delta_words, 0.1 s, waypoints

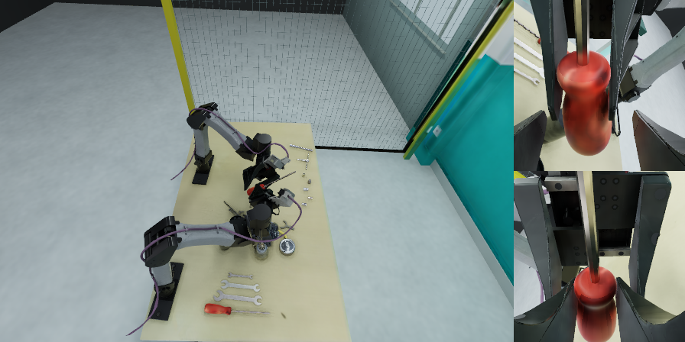R 18 770 549, 14 -2 99, 68 73 -8, 27. L -10 796 551, -10 1 -100, -69 -73 6, 64. Camera 1057, 0 77 63, 100 -1 0

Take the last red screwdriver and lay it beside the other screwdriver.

R right 2 near 17 tipright 1 close 27 L right 4 away 10 tipaway 0 open 22
